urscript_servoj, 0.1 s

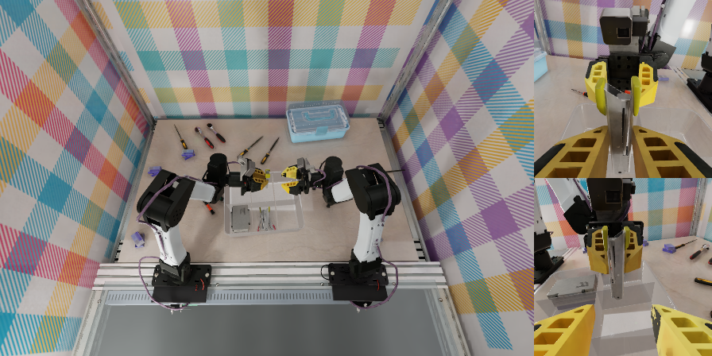R joints 16 114 39 68 -74 -2, 317 -58 128, 3 100 -4, 99 -3 -10, 46. L joints -22 107 43 50 64 7, 312 16 139, 4 -99 -11, -99 -5 12, 17. Camera -162 6 950, 51 0 -86, 0 -100 -1
servoj([0.2776, 1.9949, 0.6835, 1.1862, -1.2859, -0.0267]) # right
rq_move(129) # right
servoj([-0.3887, 1.8720, 0.7421, 0.8689, 1.1243, 0.1268]) # left
rq_move(208) # left

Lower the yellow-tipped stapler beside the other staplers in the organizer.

servoj([0.2672, 1.9765, 0.6836, 1.2838, -1.3135, 0.0066]) # right
rq_move(127) # right
servoj([-0.4147, 1.9237, 0.8061, 1.0867, 1.1603, 0.0046]) # left
rq_move(244) # left
